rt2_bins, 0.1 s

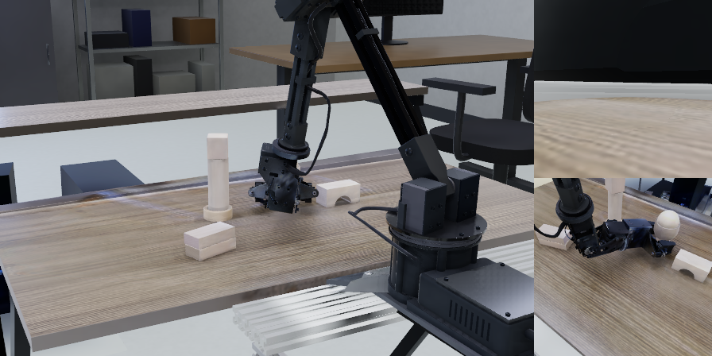R 370 -27 22, 84 -50 -21, 51 86 1, 51. Camera -542 491 345, 85 -45 -28, -47 -88 0

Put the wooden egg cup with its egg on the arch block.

0 128 128 128 128 127 128 93
